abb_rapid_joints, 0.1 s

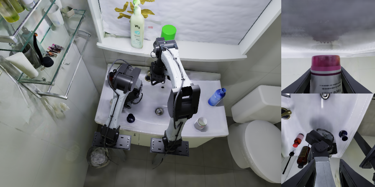R joints 16 102 99 -87 -12 99, 303 -36 314, -4 20 -98, -99 -13 2, 39. L joints -16 138 65 -50 -45 47, 260 207 42, -18 79 -59, -98 -22 0, 41. Camera -174 -3 1031, 48 3 -88, 10 -100 2
T_ROB_R: MoveAbsJ [16.2,101.7,99.2,-86.5,-11.9,99.0], vmax, fine, tool0;
T_ROB_R: g_MoveTo 38.8;
T_ROB_L: MoveAbsJ [-16.1,138.4,64.6,-50.1,-44.8,46.8], vmax, fine, tool0;
T_ROB_L: g_MoveTo 41.3;

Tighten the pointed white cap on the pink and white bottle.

T_ROB_R: MoveAbsJ [16.2,101.7,99.2,-86.6,-11.9,99.0], vmax, fine, tool0;
T_ROB_R: g_MoveTo 38.5;
T_ROB_L: MoveAbsJ [-16.3,137.8,64.0,-49.5,-45.0,47.2], vmax, fine, tool0;
T_ROB_L: g_MoveTo 18.5;
